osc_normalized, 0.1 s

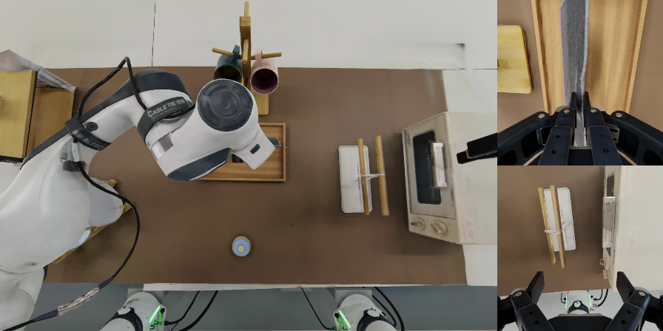R 520 -452 356, -16 -1 -99, -7 -100 3, 87. L 599 30 162, 8 0 -100, -100 1 -8, 9. Camera 467 0 757, 11 1 -99, 0 -100 -1

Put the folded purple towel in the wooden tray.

[0.000, 0.000, 0.000, 0.000, 0.000, 0.000, -1.00, -0.003, 0.005, -0.085, 0.003, -0.019, 0.001, 1.00]
